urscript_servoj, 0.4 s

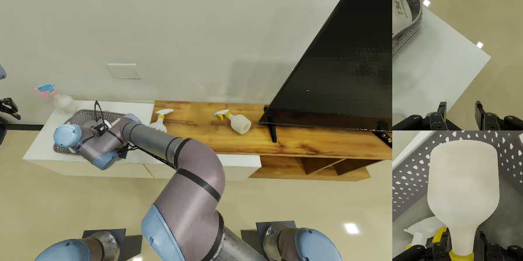R joints 145 -31 53 -132 -109 -81, 480 422 457, 45 9 -89, -63 -67 -38, 42. L joints 120 -62 78 -106 -90 -2, 520 801 589, 0 0 -100, -53 85 0, 42. Camera 75 1 1177, 53 -4 -85, -4 -100 2
servoj([2.5268, -0.5420, 0.9328, -2.3110, -1.8937, -1.4155]) # right
rq_move(131) # right
servoj([2.0890, -1.0813, 1.3656, -1.8467, -1.5661, -0.0305]) # left
rq_move(132) # left

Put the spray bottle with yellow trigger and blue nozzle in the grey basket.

servoj([2.5393, -0.6032, 0.9575, -2.2725, -1.8987, -1.4024]) # right
rq_move(134) # right
servoj([2.0613, -1.1726, 1.4768, -1.8538, -1.5684, -0.0584]) # left
rq_move(103) # left
